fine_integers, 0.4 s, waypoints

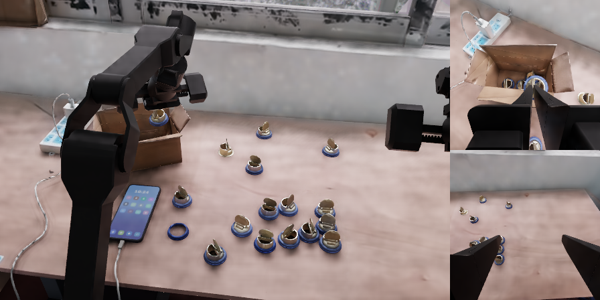R 350 -230 279, 77 0 -64, 0 -100 1, 85. L 535 286 175, 48 40 -78, 56 -83 -8, 1. Camera -197 -1 623, 79 14 -59, 18 -98 0
35001,-23044,27900,28420,108,13258,8540,53537,28611,17516,-26330,-7643,-8844,64

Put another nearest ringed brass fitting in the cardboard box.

35002,-23039,27931,28418,96,13275,8540,54656,36181,17958,-25255,-9522,-8942,0
